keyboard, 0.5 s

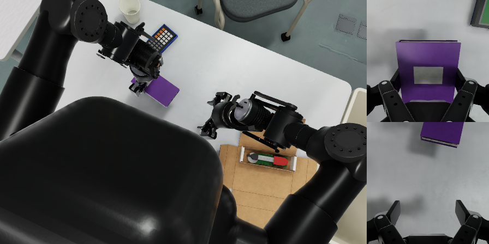R 69 921 173, -38 91 15, 38 0 92, 84. L -116 960 299, 0 100 0, 58 0 81, 77. Camera 1047, 0 99 16, 100 0 0

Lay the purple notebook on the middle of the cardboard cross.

R> a48 r8 w25 e1 j1 z3 L> d57 r17 s62 q12 x15
